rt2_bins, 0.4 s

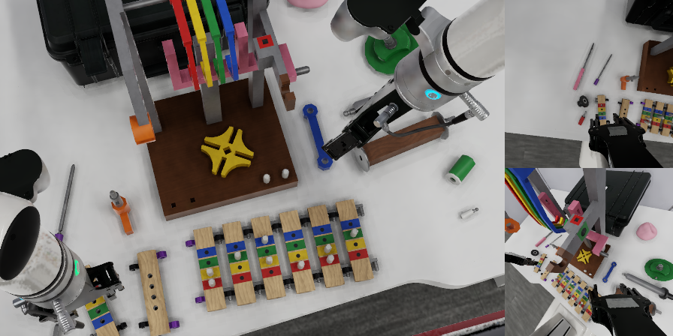R 367 -119 121, 15 31 -94, 55 -81 -19, 61. L 273 212 60, 1 0 -100, 19 -98 1, 42. Camera 110 69 822, 32 -9 -94, -27 -96 0

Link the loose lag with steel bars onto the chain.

0 128 128 128 128 128 128 0 128 128 118 128 130 130 87
